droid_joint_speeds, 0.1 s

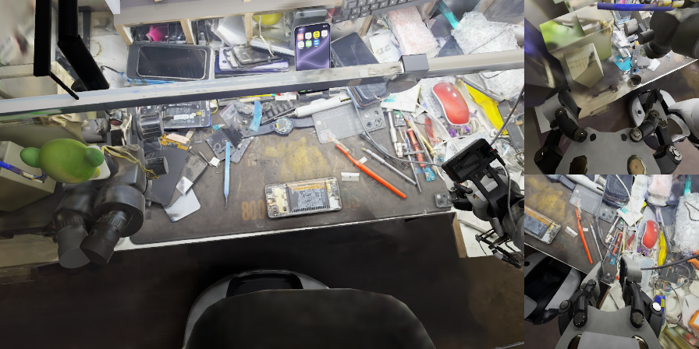R joints -20 27 32 -136 -2 -9 41, 356 -347 154, 65 24 -72, 54 -81 22, 28. L joints -17 51 -16 -125 -24 -33 -63, 250 459 270, 75 -28 -60, -35 -94 0, 120. Camera 203 9 836, 23 -1 -97, -4 -100 0

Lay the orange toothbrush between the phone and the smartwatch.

[-0.23, -0.44, 0.09, -0.17, -0.41, 0.37, 0.34, 0.77, 0.00, 0.00, 0.00, 0.00, 0.00, 0.00, 0.00, 0.00]
